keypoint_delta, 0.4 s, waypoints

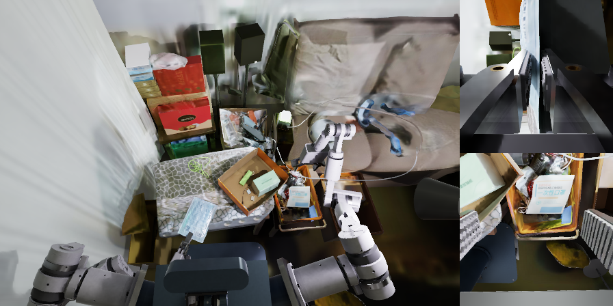R 346 1079 484, -3 100 -3, 100 3 5, 81. L -205 1327 224, 37 14 92, -5 99 -13, 8. Camera 1331, 0 88 47, 100 0 0

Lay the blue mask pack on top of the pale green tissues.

R500500500500500500500500500 L499491500502483502500492499
